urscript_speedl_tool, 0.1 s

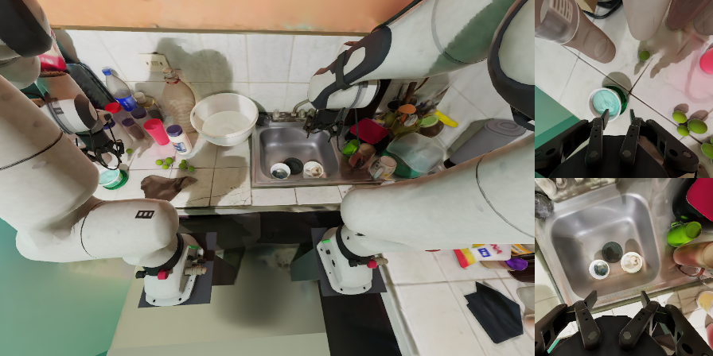R 241 540 546, 0 100 0, 97 0 -23, 88. L -653 612 454, -15 98 -12, 78 19 60, 46. Camera 882, 3 85 53, 100 -3 0

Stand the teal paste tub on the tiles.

speedl(in_tool([0.000, 0.000, 0.000, 0.00, 0.00, 0.00]), a=5) # right
rq_move(0) # right
speedl(in_tool([0.001, 0.001, 0.022, 0.00, 0.00, 0.00]), a=5) # left
rq_move(122) # left
